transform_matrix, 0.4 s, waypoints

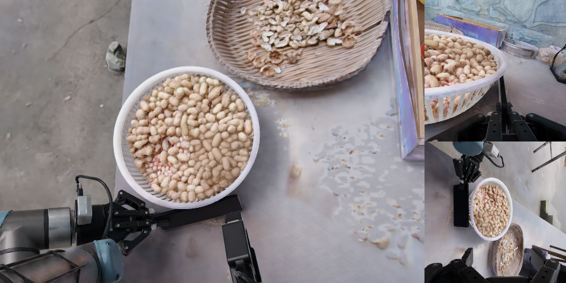R 235 1 317, 72 20 -67, 65 17 75, 88. L 281 179 53, 13 -90 -42, -94 -25 24, 9. Camera 197 -59 1021, 24 14 -96, 3 -99 -14
right matrix: -0.257 0.646 0.719 0.235 0.966 0.166 0.196 0.001 0.007 0.745 -0.667 0.317; gripper: 0.088
left matrix: 0.325 -0.937 0.131 0.281 -0.365 -0.252 -0.896 0.179 0.873 0.243 -0.424 0.053; gripper: 0.009

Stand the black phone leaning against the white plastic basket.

right matrix: -0.257 0.646 0.719 0.235 0.966 0.167 0.196 0.001 0.007 0.745 -0.667 0.317
left matrix: 0.379 -0.920 0.106 0.285 -0.346 -0.247 -0.905 0.180 0.858 0.306 -0.412 0.052; gripper: 0.003
